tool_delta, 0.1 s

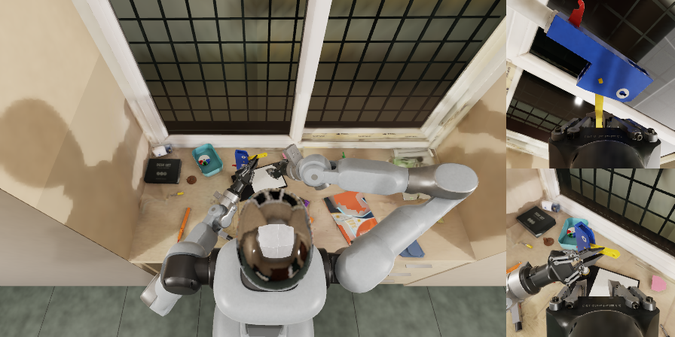R 50 971 571, -41 77 49, 77 0 64, 33. L -4 1031 656, 53 -27 80, -55 -83 9, 12. Camera 1309, -2 86 50, 100 2 0

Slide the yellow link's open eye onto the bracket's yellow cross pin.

R500500500500500500501 L502489500509500515488
